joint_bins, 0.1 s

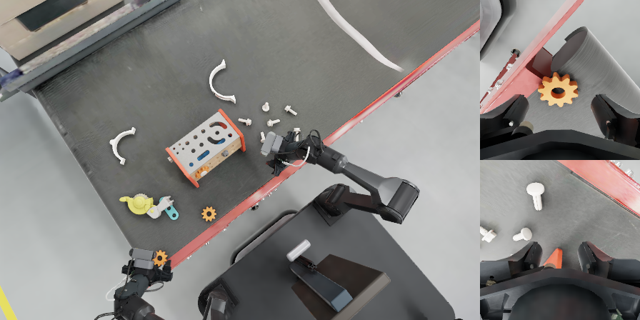R joints 14 73 -48 7 49 -19, 267 -202 108, 34 18 -92, -47 88 0, 44. L joints 39 86 -46 -24 55 96, 246 362 43, 22 -24 -95, 75 66 1, 71. Camera 165 47 1021, 18 -15 -97, -64 -77 1

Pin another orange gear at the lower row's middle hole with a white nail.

117 125 135 134 126 113 133 128 128 128 128 128 128 215
